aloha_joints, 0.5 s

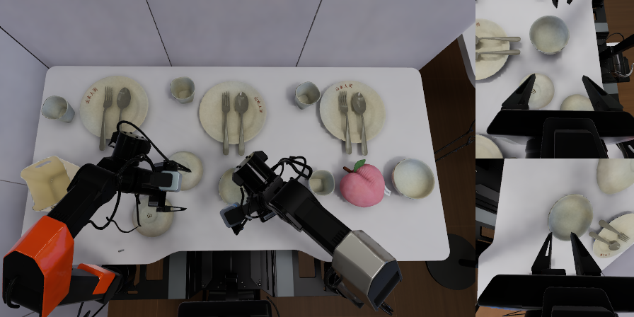R joints 47 111 -95 60 8 -72, 225 -52 107, 8 25 -97, 86 47 19, 31. L joints -21 101 -70 42 -42 66, 242 115 107, -5 -71 -70, -100 7 0, 93. Camera 152 -2 850, 23 -2 -97, 1 -100 2
[-0.369, 1.761, -1.225, 0.738, -0.740, 1.147, 0.99, 0.816, 1.929, -1.665, 1.052, 0.144, -1.259, 0.33]

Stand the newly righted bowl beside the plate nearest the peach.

[-0.317, 1.882, -1.511, 1.048, -0.773, 1.350, 1.00, 0.946, 1.828, -1.439, 0.890, -0.033, -1.179, 0.32]
